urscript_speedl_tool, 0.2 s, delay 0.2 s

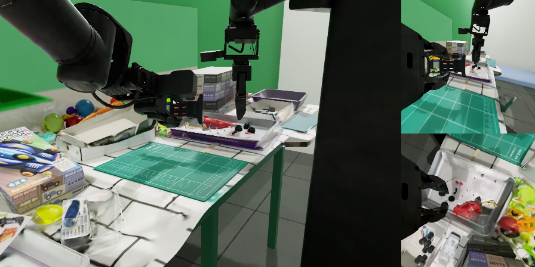R 126 257 982, 1 100 1, 6 -1 100, 40. L -55 192 799, 38 43 82, -3 89 -45, 42. Camera 307, 0 30 95, 100 0 0

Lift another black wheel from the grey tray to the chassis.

speedl(in_tool([-0.002, 0.005, 0.020, -0.02, -0.02, 0.06]), a=5) # right
rq_move(147) # right
speedl(in_tool([-0.003, 0.000, -0.004, 0.01, -0.03, -1.15]), a=5) # left
rq_move(255) # left
